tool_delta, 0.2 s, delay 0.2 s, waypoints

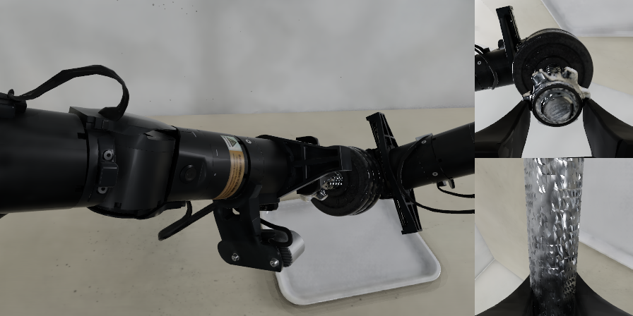R 158 353 336, -68 67 30, 17 54 -83, 21. L 76 262 274, 68 52 51, -73 53 43, 46. Camera 487, -1 66 75, 100 2 0

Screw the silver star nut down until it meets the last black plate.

R492490496503498501479 L504495502503500630528
